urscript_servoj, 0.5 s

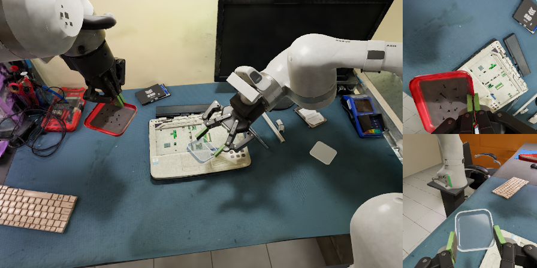R joints 106 -71 -102 -137 -4 121 -110, 349 -58 189, -52 79 -32, 81 58 11, 59. L joints 17 -16 -34 -137 -19 125 -65, 445 143 266, 2 -13 -99, 87 -48 8, 4. Camera 6 -6 723, 58 -6 -81, -11 -99 0
servoj([1.8576, -1.2312, -1.7799, -2.3836, -0.0704, 2.1036, -1.9221]) # right
rq_move(83) # right
servoj([0.2949, -0.2878, -0.5848, -2.3875, -0.3288, 2.1784, -1.1332]) # left
rq_move(244) # left

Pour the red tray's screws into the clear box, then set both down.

servoj([1.8220, -1.3776, -1.6861, -2.5039, 0.0699, 2.4413, -1.8007]) # right
rq_move(201) # right
servoj([0.2222, -0.3355, -0.5620, -2.1675, -0.3771, 1.9368, -1.0745]) # left
rq_move(255) # left
